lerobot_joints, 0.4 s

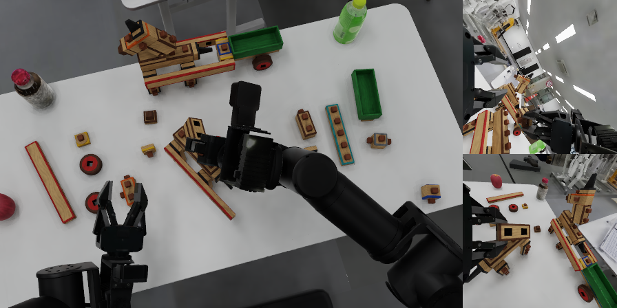R joints -30 -12 37 -95 -107 29 -70, 509 47 203, 48 40 -78, -18 -83 -53, 31. L joints -76 50 -144 -95 27 -39 79, 457 206 219, 94 -30 17, -19 -87 -46, 49. Camera 239 46 1045, 27 -7 -96, -25 -97 0
{"right_j1.pos": -30.4, "right_j2.pos": -11.5, "right_j3.pos": 37.4, "right_j4.pos": -95.5, "right_j5.pos": -106.5, "right_j6.pos": 28.7, "right_j7.pos": -69.8, "right_grip.pos": 29, "left_j1.pos": -75.9, "left_j2.pos": 50.1, "left_j3.pos": -143.6, "left_j4.pos": -95.3, "left_j5.pos": 26.9, "left_j6.pos": -39.4, "left_j7.pos": 79.3, "left_grip.pos": 46}

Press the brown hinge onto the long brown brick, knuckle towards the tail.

{"right_j1.pos": -32.3, "right_j2.pos": -10.8, "right_j3.pos": 42.6, "right_j4.pos": -97.6, "right_j5.pos": -111.6, "right_j6.pos": 21.1, "right_j7.pos": -70.1, "right_grip.pos": 0, "left_j1.pos": -69.2, "left_j2.pos": 48.6, "left_j3.pos": -137.7, "left_j4.pos": -85.5, "left_j5.pos": 16.5, "left_j6.pos": -40.9, "left_j7.pos": 79.6, "left_grip.pos": 46}
